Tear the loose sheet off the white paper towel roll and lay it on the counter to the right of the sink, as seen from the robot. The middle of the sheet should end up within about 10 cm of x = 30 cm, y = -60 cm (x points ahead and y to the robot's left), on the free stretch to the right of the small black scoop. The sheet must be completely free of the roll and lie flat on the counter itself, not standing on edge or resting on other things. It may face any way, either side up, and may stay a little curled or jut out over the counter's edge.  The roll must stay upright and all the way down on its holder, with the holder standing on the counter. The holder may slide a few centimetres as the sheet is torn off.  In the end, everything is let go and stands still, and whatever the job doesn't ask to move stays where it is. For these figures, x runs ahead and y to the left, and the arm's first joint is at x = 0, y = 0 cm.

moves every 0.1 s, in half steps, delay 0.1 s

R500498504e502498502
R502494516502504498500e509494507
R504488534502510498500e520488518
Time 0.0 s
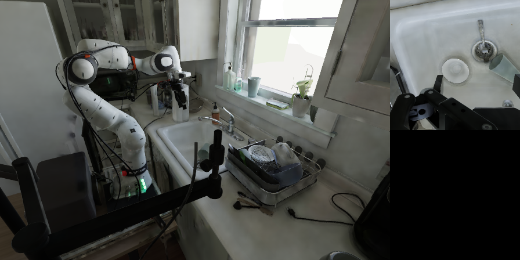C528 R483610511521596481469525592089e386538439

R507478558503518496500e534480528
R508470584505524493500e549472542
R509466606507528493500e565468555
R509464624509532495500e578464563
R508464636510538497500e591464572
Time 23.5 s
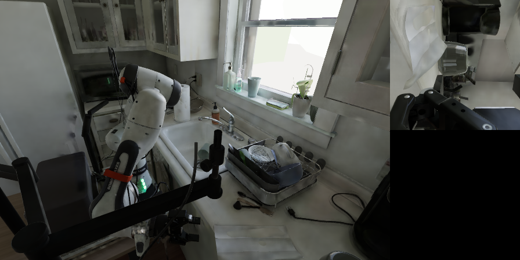C528 R507648348600504491504400499089e461547418

hold
hold
hold
hold
hold
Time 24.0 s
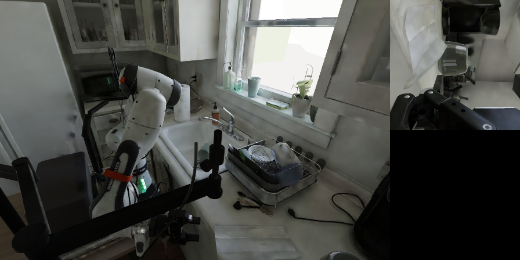C528 R507648348600504491504400499089e461547418

hold
hold
hold
hold
hold
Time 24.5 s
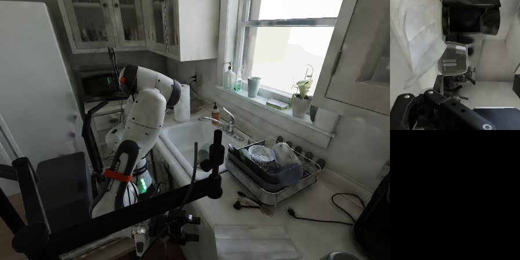C528 R507648348600504491504400499089e461547418

done
